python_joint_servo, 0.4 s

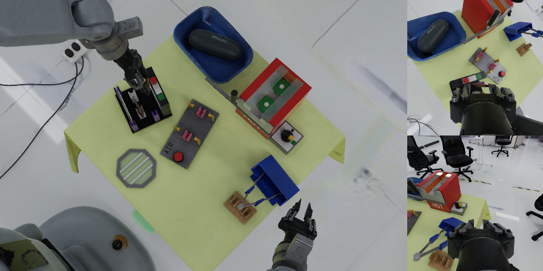R joints 21 19 -76 96 89 -24 4, 619 -336 192, 70 25 -67, 34 -94 -1, 22. L joints -53 -53 123 -81 -115 40 27, 547 185 179, 8 -40 -91, -56 -78 28, 49. Camera 361 -228 1448, 15 16 -98, 72 -69 0
right.servo_j([0.363, 0.331, -1.331, 1.674, 1.559, -0.415, 0.072])
right.gripper.move(0.022)
left.servo_j([-0.917, -0.931, 2.141, -1.419, -2.011, 0.691, 0.476])
left.gripper.move(0.049)

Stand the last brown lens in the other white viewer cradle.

left.servo_j([-0.928, -0.898, 2.270, -1.478, -2.171, 0.603, 0.400])
left.gripper.move(0.039)
